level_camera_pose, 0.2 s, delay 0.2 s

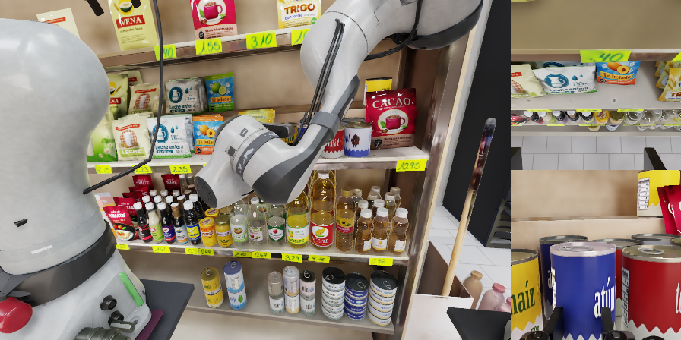R 112 205 647, 64 3 76, 76 2 -64, 31. L -272 -146 579, 9 89 45, 98 -1 -19, 88. Camera 242, -4 38 92, 100 10 0
R528551412564503576576502436031 L432464395509589545598499481088

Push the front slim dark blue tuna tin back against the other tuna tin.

R530553413565503576576500435031
